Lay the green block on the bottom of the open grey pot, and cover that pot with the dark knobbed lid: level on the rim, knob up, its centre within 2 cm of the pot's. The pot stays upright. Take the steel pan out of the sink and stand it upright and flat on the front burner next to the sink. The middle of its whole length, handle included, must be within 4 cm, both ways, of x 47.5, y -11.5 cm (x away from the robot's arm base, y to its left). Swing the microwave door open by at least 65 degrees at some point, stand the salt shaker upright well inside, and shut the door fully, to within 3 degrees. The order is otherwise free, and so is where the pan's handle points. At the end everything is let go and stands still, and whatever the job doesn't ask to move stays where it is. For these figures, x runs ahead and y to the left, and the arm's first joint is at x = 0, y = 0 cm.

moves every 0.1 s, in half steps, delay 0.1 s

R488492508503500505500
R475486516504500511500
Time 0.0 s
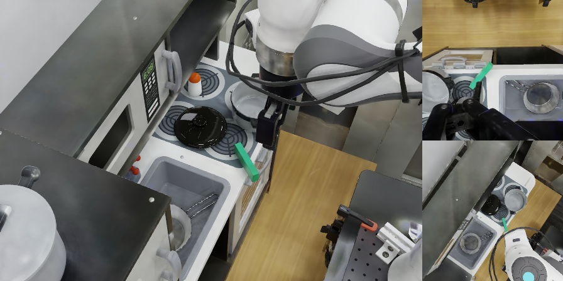C554 R530677383505600500457503410089e635593333

R447468535510500522500
R426454549514498533500
R409440563517498540500
R401432571518498544500
R392426580518496546482
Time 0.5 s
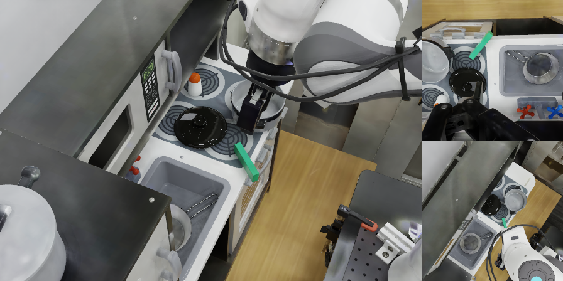C554 R516670390485598509457502410089e635593334

R381424584518496546482
R381434582518496544467
R380448576518496544483
R395486562511498528485
R410520548505498515500
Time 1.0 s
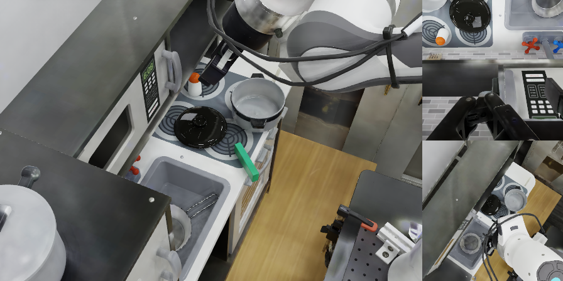C554 R497659404457588522458502409055e630591336

R429542534499498506500
R438546527
R449540521497498504490
R456530516497496504490
R468512510497496504480
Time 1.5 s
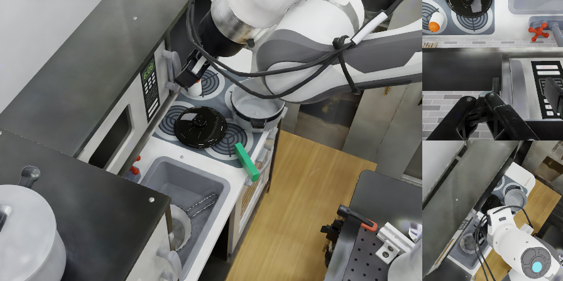C554 R490668408456587522457502410050e621589341

R475500505497498504489
R479490504497498504490
R481488503
R483488503
R484490501
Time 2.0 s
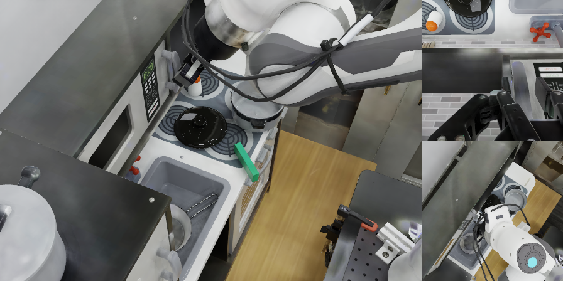C554 R488670409456587522458501409034e618588342

R486492501500498502466
R489496502500498502466
R493500503500500500467
R494502499500500500483
R494502499500500500483
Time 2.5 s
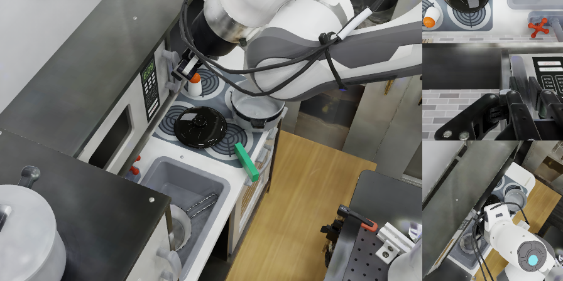C554 R487669409455587521458500409018e618588343

R494502499500500500483
R494502499
R494502499
R494502499
R494502499
R494502499
R494502499
R494502499
R494502499
R508502489500506500490
R522502480500510500490
R548502458500524500490
R576504439500538500490
R606504408502552498490
R630504380502558498490
R634504356504562499490
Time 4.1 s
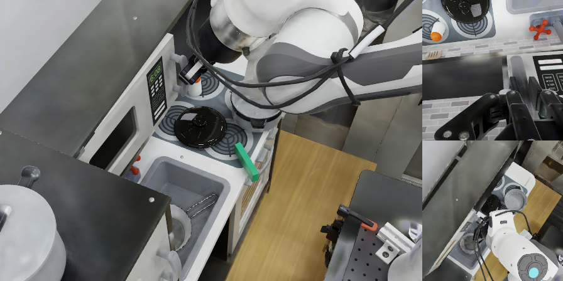C554 R492669405459587526444498417018e623590336

R629502343506562499490
R612502334508560501490
R594502330510558502490
R572502332511558504490
R553502333509556506490
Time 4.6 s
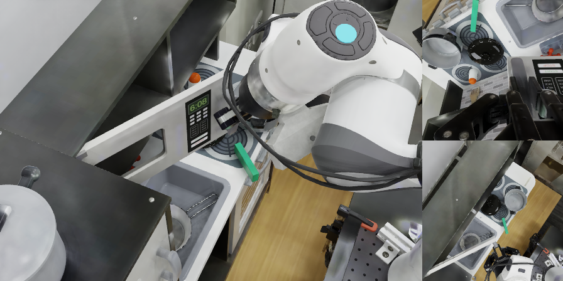C554 R514669378478589540414502449018e641602314

R534502337509556508490
R519502341507556507490
R502502348505556507490
R490502354503556505490
R480502376504556503490
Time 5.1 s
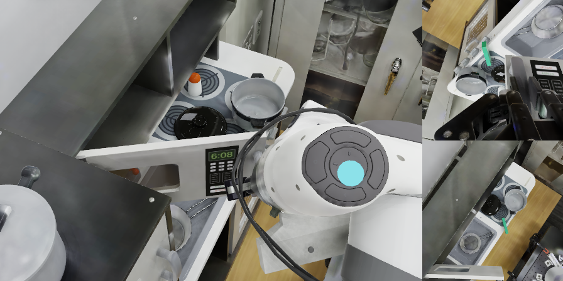C554 R519669345491587548402500481018e645610303

R474502398502556500490
R478502433503548496490
R482502456501540496490
R490502486501528496490
R497502506503520496490
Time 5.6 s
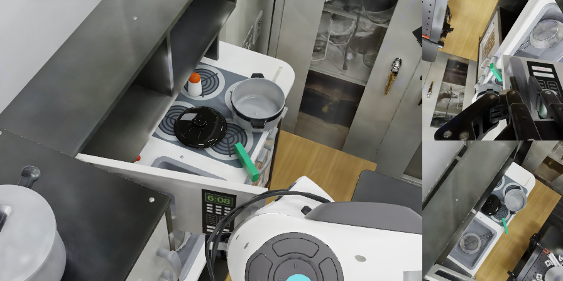C554 R515669328500587548400499502018e636609298

R501502518504516499529
R504502523506514499529
R504502525506514499529
R505504525506514499519
R508506524506512499506
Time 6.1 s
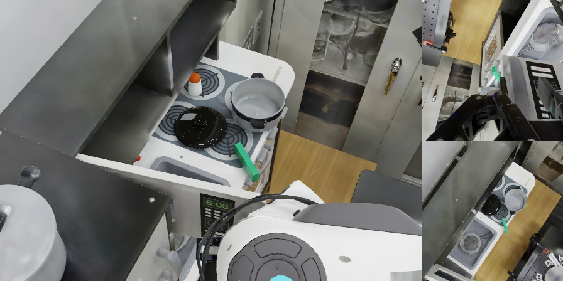C554 R514669327502588547400500505043e634608298

R507504518507508497500
R508502512506504499500
R505498507
R503496505
R503496505
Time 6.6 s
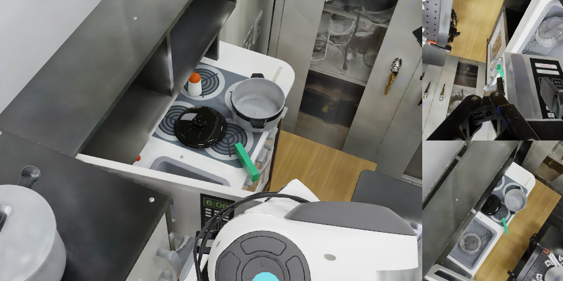C554 R515670329505587548400500510046e632608297

R504496503
R504498501
hold
hold
hold
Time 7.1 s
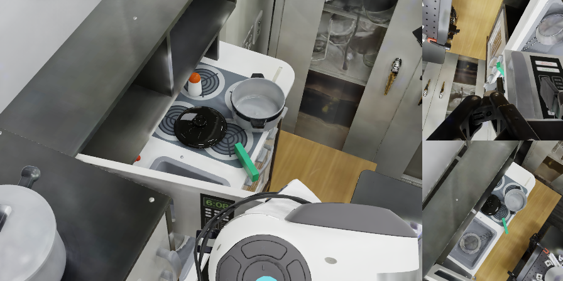C554 R515669329505587550400500510046e632608297

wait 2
R501498504
R501498504
R501486496
R501474486
R498446469
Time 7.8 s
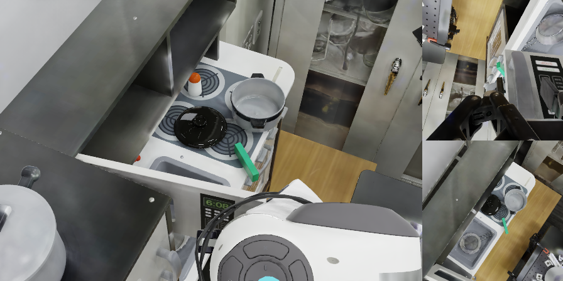C554 R515669329505587549400500510046e632608297

R494422456
R498390467498492500500
R501366484496484501500
R505376525494472499500
R507394560492464499500
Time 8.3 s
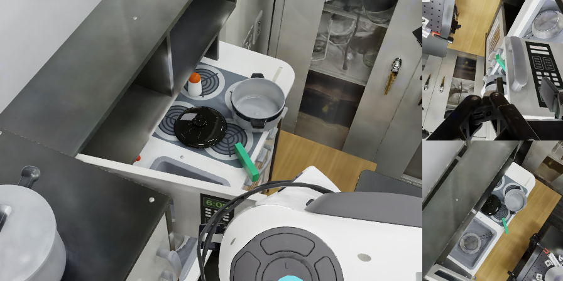C554 R516653325503587550400499506046e634607299

R506442591498454500500
R502482608502448500500
R498520624508444503500
R500540634511442504500
R503546639513440506500
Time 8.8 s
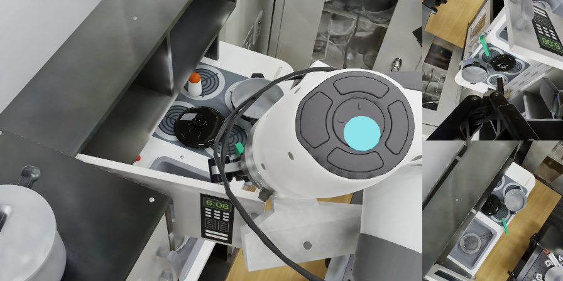C554 R515643346488588546403500476046e642605308

R507544640515440509500
R509544630515440509500
R509544620515440509500
R507552605511448506500
R505558594507456505500
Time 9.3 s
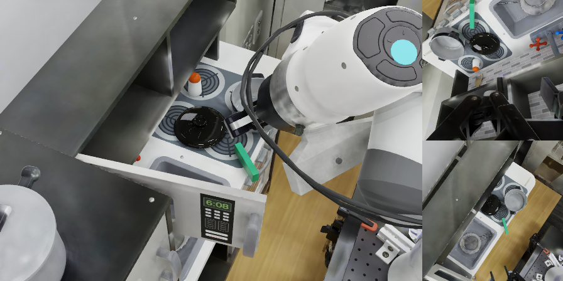C554 R515651370472585544416500446046e650607313

R505584582494478497500
R505606574486494489500
R501630563479506482500
R491646559474512477500
R486656565470516476500
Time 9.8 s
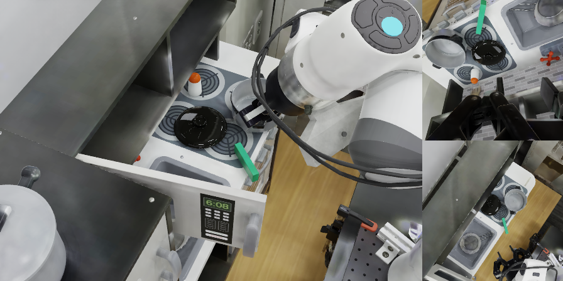C554 R519669384473590535420500440046e649604319

R483660568466518475500
R483660570463520479500
R483658570463520481500
R479650571464520485500
R477644571464518487500
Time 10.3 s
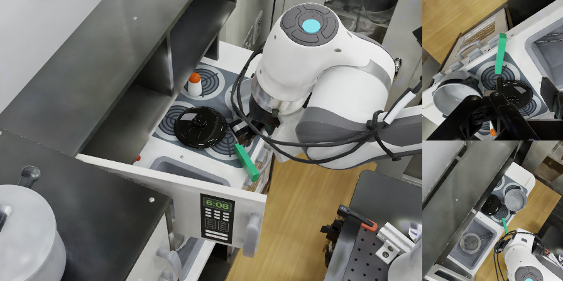C554 R522699395492598520414503450046e627592331

R476628565467516490500
R475614560471514491500
R473586548478510496500
R473562538484506499500
R473534526491502502500
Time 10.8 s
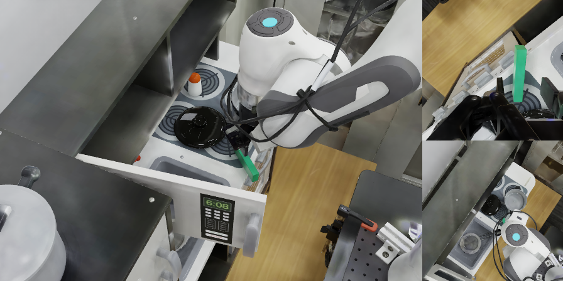C554 R523722405503600502409504459046e604588348

R475512516495502505500
R478500510497500508500
R480494509497500508500
R480496507497500508500
R480496507497500508500
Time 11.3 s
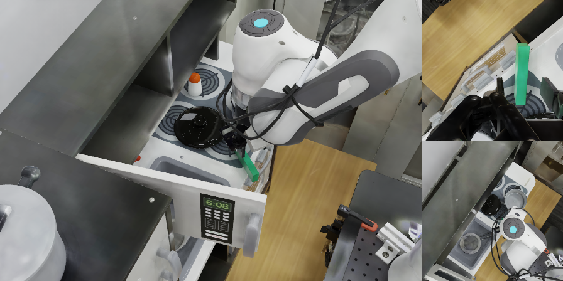C554 R522724406503600501409503459046e600589352

R484498507
R491500506
R493502503
R494504499
R494504497
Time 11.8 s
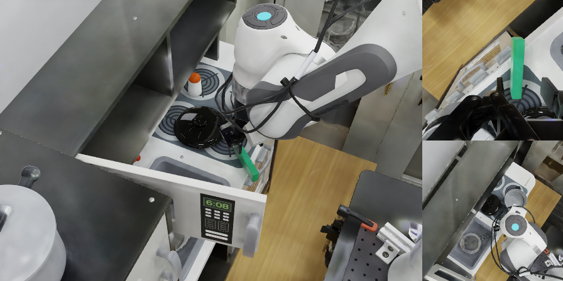C554 R521723407500600500409500459046e599589352

R496504497
hold
hold
hold
hold
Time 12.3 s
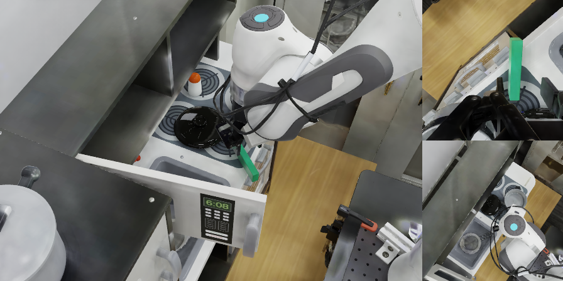C554 R520724407500600499409500459046e598589353

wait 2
R500514500
R498530502
R498550502500502498500
R500566500
R502566500
R502562498
R504550499502502498495
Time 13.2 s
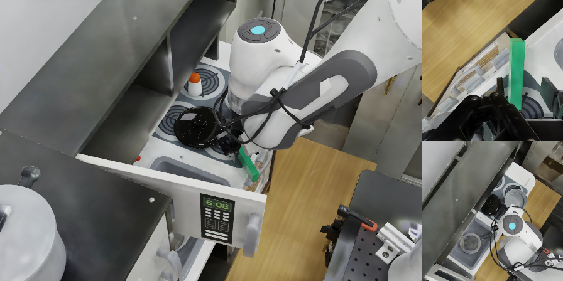C554 R519732407500600499409500459046e593590357

R506540499502502498495
R506524499502502498484
R508512499502502498489
R508504499504502499490
R506500499
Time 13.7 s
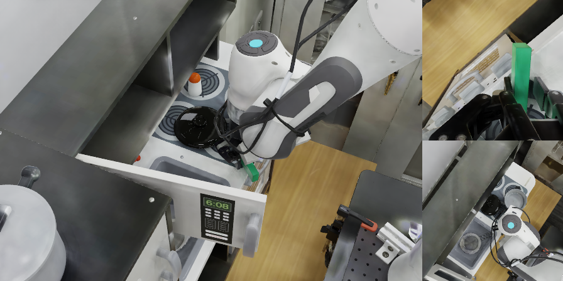C554 R519738407501600498409500459030e588592361

R506500499
R509500498
R509500498502500498469
R509500498502500498470
R507500497502500500471
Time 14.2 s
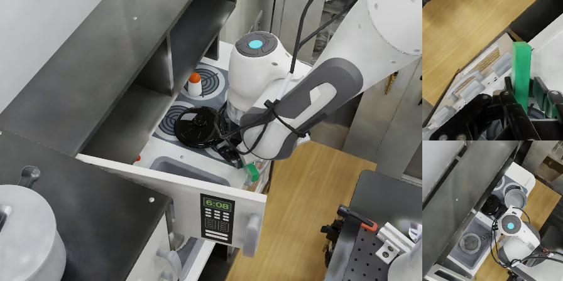C554 R519738407501600499408501460015e588592361

R507500497502500500485
R507500497500500500486
R507500497500500500486
R505484495
R503470492
R501442492
R499414492
R504388513500494500490
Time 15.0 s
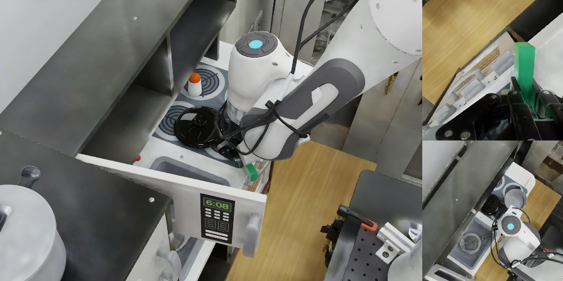C554 R519737408501600500408501460015e590591360

R508374534500488500490
R517374574498478500490
R527384607498472500490
R536422635496470499490
R538456645496470499490
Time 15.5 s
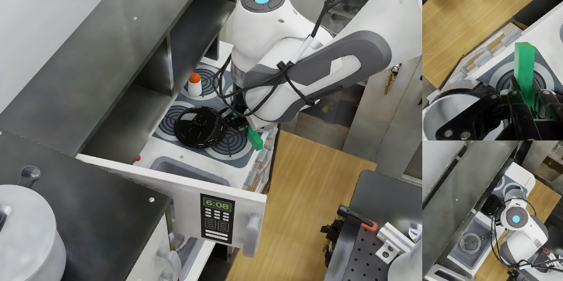C554 R521719418500600502412501452015e598589355

R533490632496472497490
R521514616494476497490
R509524585493480495490
R498524565492484497490
R490514541494488497490
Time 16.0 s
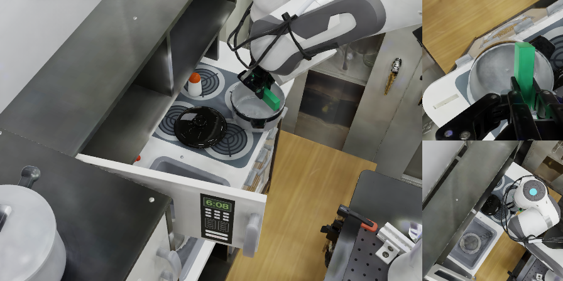C554 R529717439500600503419502441015e597590360

R487504526494492499490
R487496516496494501490
R490492512496494501490
R492492511496494501490
R492492511496494501490
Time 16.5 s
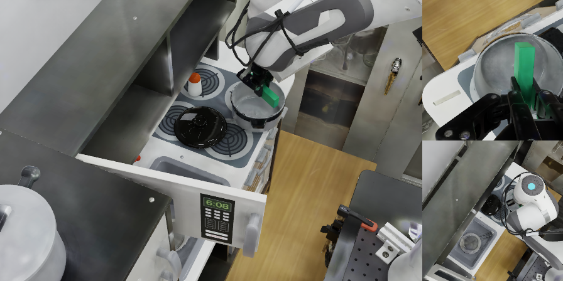C554 R528719442501600502421502439015e594591364

R493494507496496501490
R493498503
R494502499
R496504497
R496504497
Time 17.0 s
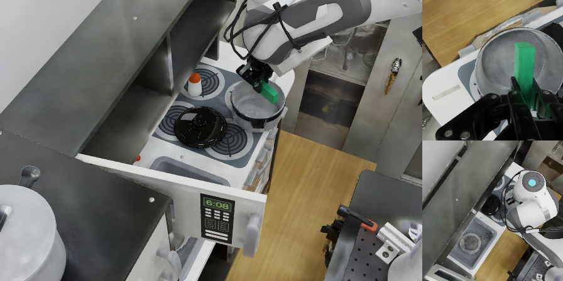C554 R528717443501600501422501437015e594591364

hold
hold
hold
hold
hold
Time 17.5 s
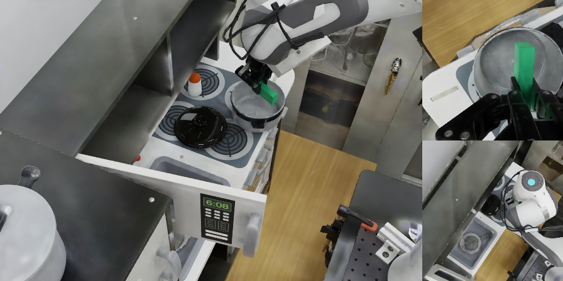C554 R527718443501600500422501437015e593592365

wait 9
R498510500
R496524501500498500490
R493542503
R493560505
R493572507
R495578507
R497574506
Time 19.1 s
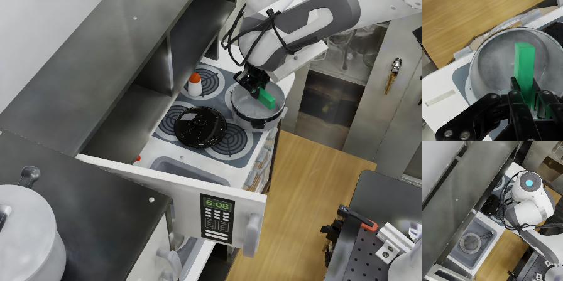C554 R527724443501600500422501437015e590593367

R497566504
R498558502
R498550502
R498544502
R498542500
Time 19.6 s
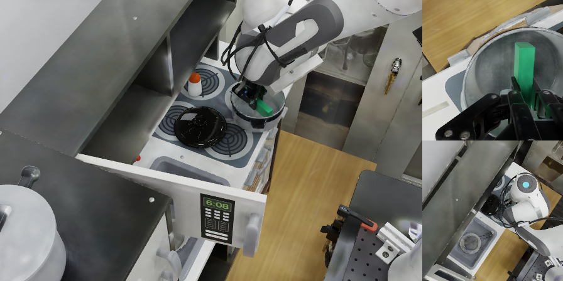C554 R526733444502600500422501437015e585596372

R498534500
R498526500
R498518498502496502514
R498514498502496502513
R498512498502498502513
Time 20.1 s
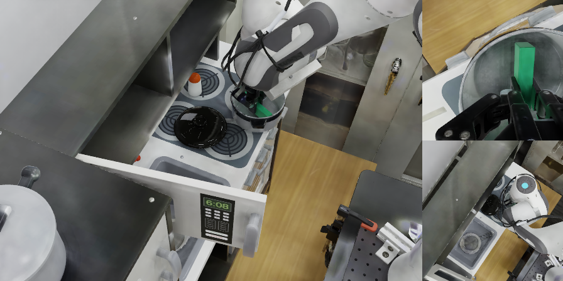C554 R526736444502600500422501437019e584597373

R500512498500498502505
R501512496
R501508496
R500490498
R502472498
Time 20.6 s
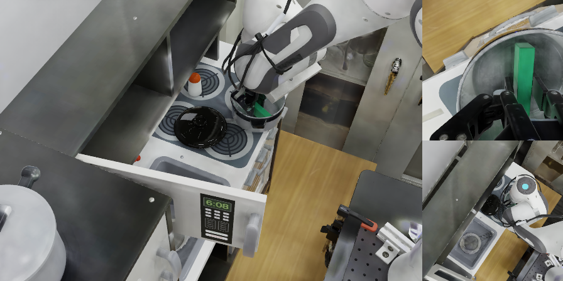C554 R526738444501600500423501436028e583597374

R505442495
R508414491
R508386487502500500500
R509366483504500503500
R495382493516496511500
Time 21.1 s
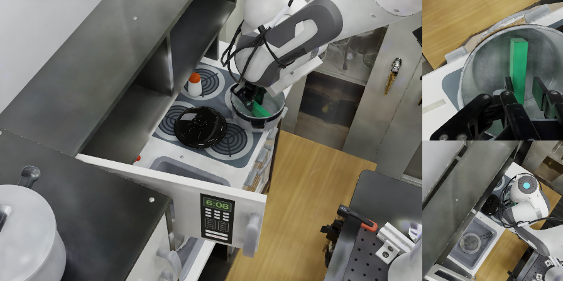C554 R525731444499600500423500436028e586595371

R484404501527494519500
R472436509534492525500
R463460514538490527500
R450480517540488528505
R439492519537488529505
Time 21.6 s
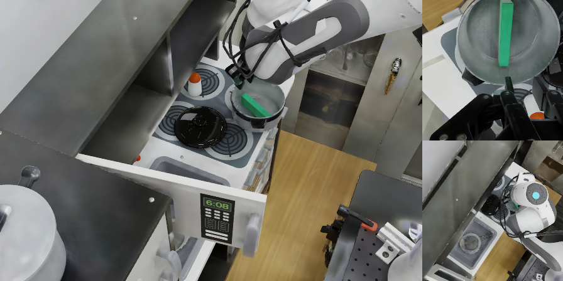C554 R518717448483597518425499434028e593592364

R432504518537490531519
R427518519535490533515
R427532521531492530525
R428540525529492528513
R440538526522496522516
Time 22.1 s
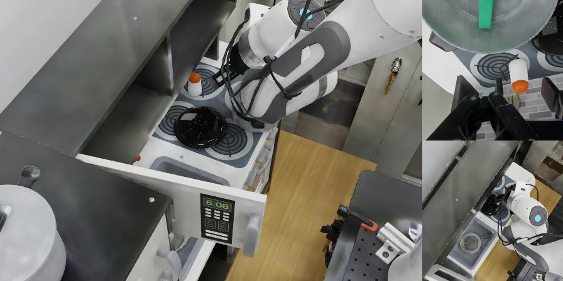C554 R505718451461584539430500429054e588594368

R453534524515498519505
R464518518508498512505
R469502515505496507500
R474490511501496504500
R478486510
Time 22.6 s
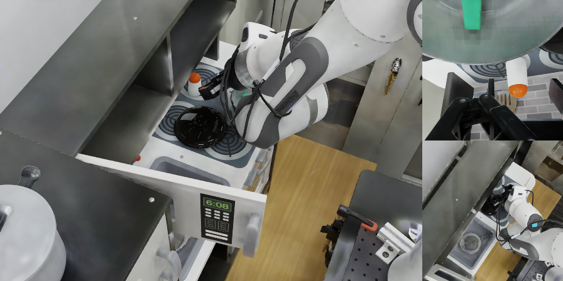C554 R500725453454576546430500429064e582600379

R480486507
R483490505
R485492503
R489498502
R494502499
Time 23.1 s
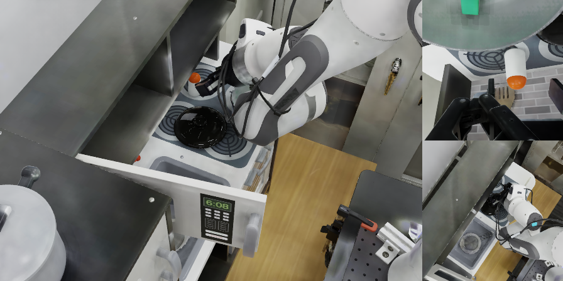C554 R498723454453575546431501428064e582600380

R496504497
R498504498
hold
hold
hold
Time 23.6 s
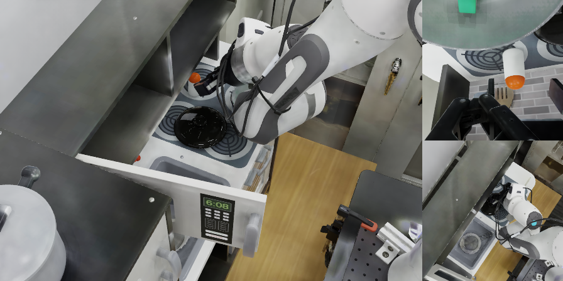C554 R498723454453576545431500428064e582601380

hold
R493510507
R485520514
R475534524
R466546530
R466548532
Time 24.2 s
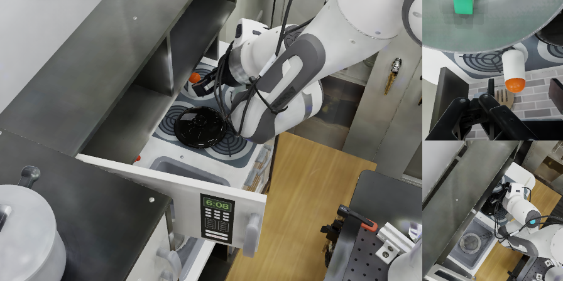C554 R495726456453576544431498428064e580603383

R470544531
R475536528507498497500
R479528525509498498500
R483522523509498498494
R486520520509498498494
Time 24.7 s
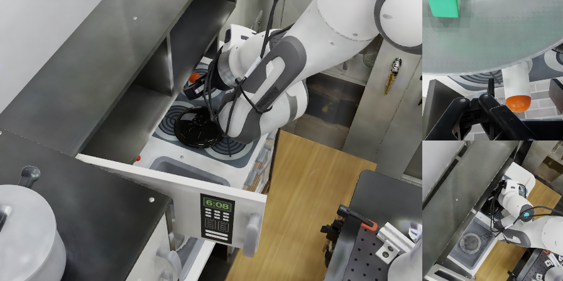C554 R491733459453577543430497428064e576608388

R493512517509498498483
R496504513509498498488
R500498510508498499489
R501496508508498499500
R503496507508498499500
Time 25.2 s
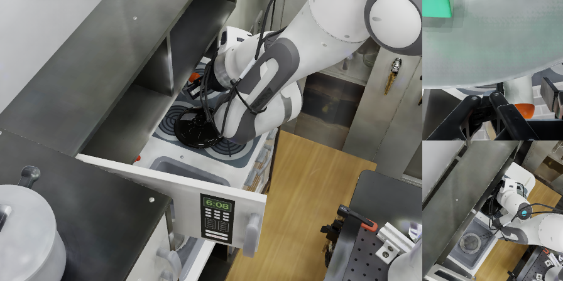C554 R489736461453577543431497428047e574611390

R503496507509498498500
R503498505507498497460
R502500502504500499460
R502500500502502500460
R502500500500502500469
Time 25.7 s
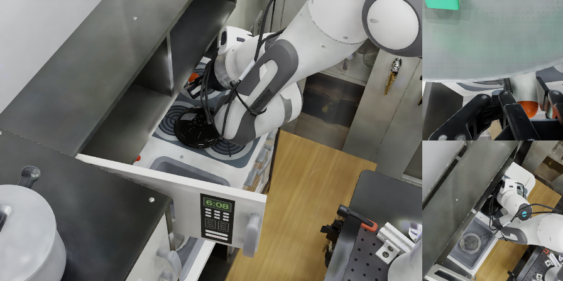C554 R489735461452576544432500427031e573611390

R504500501500502500469
R502500500500502500469
R511490496
R518482493
R531466487
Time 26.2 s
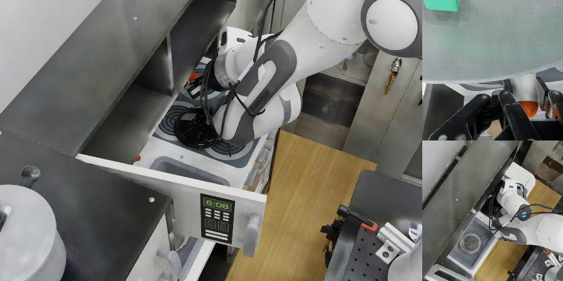C554 R489735462453575545431500428031e573611390

R544450480502498502490
R556436472
R562426461
R559424444
R554424429494494497490
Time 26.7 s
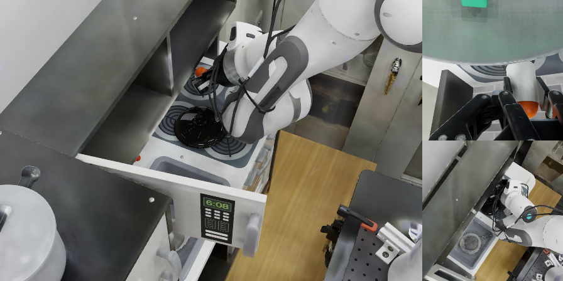C554 R494729462452574547431501428031e577607387

R536434403486492489490
R526444383477492480490
R518446371474492475490
R512444368474494475490
R512440368476492475490
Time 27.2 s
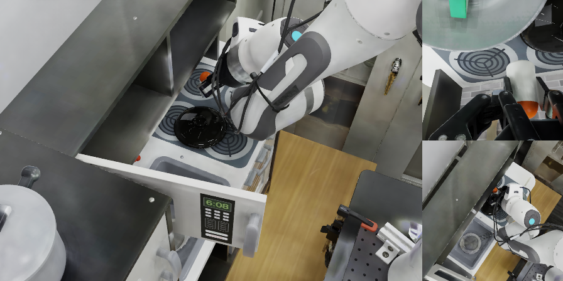C554 R497722448457581538434501425031e584598374

R515440373476496475490
R523436374483492481490
R529432377490486486490
R528418369496478491490
R528406361499474494490
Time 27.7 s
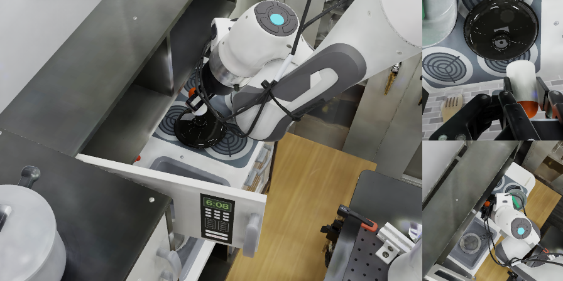C554 R492711427463589526441499419031e593591357

R518398359501472496490
R511394364502470498490
R506406381506466509490
R500420398509464520490
R494432409509460526490
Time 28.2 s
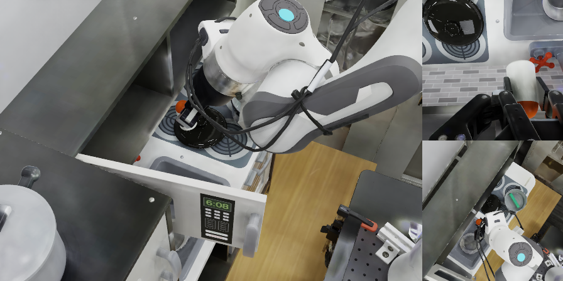C554 R487694403457588519458499409031e608588347

R489438419510460532490
R482440421510462532490
R478440421508462532490
R484450432505470525490
R492458446504476521490
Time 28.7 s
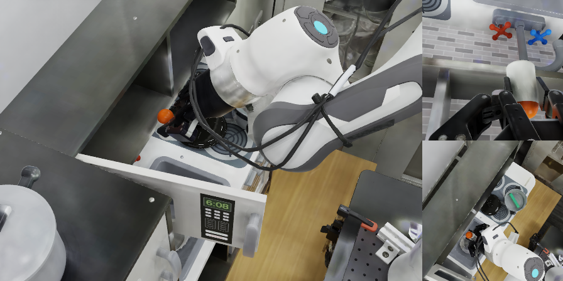C554 R479683389436576512482500402031e617588350

R507472465502484513490
R516482479499490508490
R521488486497494504490
R523488488
R521488486
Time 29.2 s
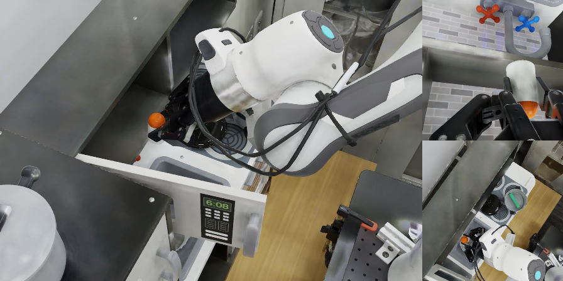C554 R476680386431572509489501401031e619589355

R521488486
R521488488
R516490489
R509492494
R505498497
